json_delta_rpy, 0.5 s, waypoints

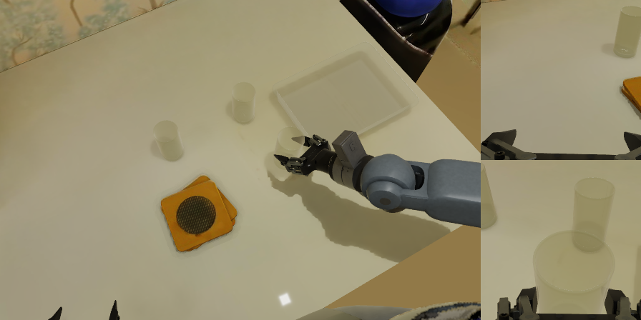R 477 -176 111, 70 31 -64, 40 -92 0, 62. L 295 335 154, 78 -22 -59, -27 -96 1, 103. Camera 131 82 971, 38 -15 -91, -38 -93 0

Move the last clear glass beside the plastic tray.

{"right": {"position": {"x": -13.8, "y": 14.4, "z": -49.5}, "rotation": {"roll": 0.0, "pitch": 0.5, "yaw": 3.0}, "grip": 0.20}}
